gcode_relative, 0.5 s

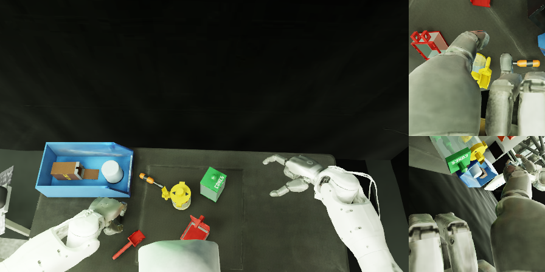R 474 -270 254, -8 64 -76, -99 -11 1, 93, tips -68 -41 197, -70 -152 196, -28 -80 96, -7 -84 89, 10 -90 78. L 359 236 148, -3 -8 -100, 100 3 -3, 28, tips -44 75 194, -43 113 194, -26 77 97, -6 78 93, 13 85 83. Camera 68 -38 1311, 47 0 -88, 1 -100 1

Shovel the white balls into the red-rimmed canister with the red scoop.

T1 G91 G1 X0.0 Y0.0 Z0.0 A0.0 B0.0 C0.0 S95.0
T2 G91 G1 X-75.5 Y29.1 Z-67.7 A-18.2 B2.1 C25.7 S29.0
